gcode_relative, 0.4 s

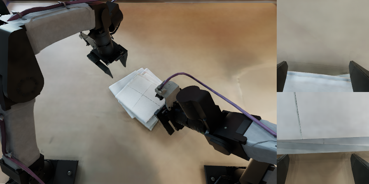R 200 -95 26, 47 49 -73, 73 -68 1, 71. L 382 107 43, 2 1 -100, 75 -66 1, 70. Camera 47 -7 547, 42 4 -91, 3 -100 -3

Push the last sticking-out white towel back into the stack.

T1 G91 G1 X4.4 Y5.0 Z-0.5 A-0.2 B0.1 C0.0 S70.6
T2 G91 G1 X-11.4 Y-11.6 Z0.0 A0.0 B0.0 C0.0 S70.4
